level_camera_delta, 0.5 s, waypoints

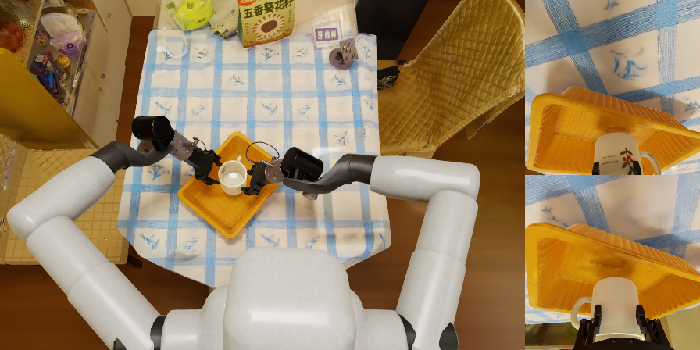R -28 1065 370, -50 86 14, -26 1 -97, 45. L -122 1064 394, 51 85 -12, 25 -1 97, 46. Camera 1174, 1 94 34, 100 -1 0

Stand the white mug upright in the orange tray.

R496536498500499501499 L504537496499501499498
